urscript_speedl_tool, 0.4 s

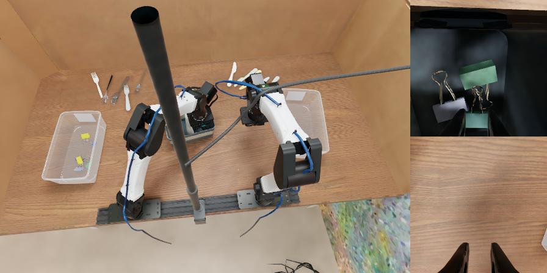R 164 801 474, -1 99 16, 100 0 10, 19. L -30 914 539, 9 99 14, 95 -13 28, 19. Camera 965, -2 89 46, 100 2 0

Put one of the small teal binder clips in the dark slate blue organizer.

speedl(in_tool([0.000, 0.000, 0.000, 0.00, 0.00, 0.00]), a=5) # right
rq_move(202) # right
speedl(in_tool([-0.001, 0.000, 0.001, 0.00, 0.02, 0.01]), a=5) # left
rq_move(162) # left
